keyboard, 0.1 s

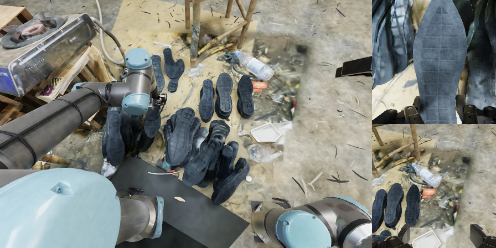R 403 324 270, 4 85 53, 100 0 -7, 88. L -177 672 390, -7 100 4, -100 -7 -5, 56. Camera 762, -3 91 40, 100 3 0

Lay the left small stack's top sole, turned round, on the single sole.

L> a2 f4 s4 e1 x15
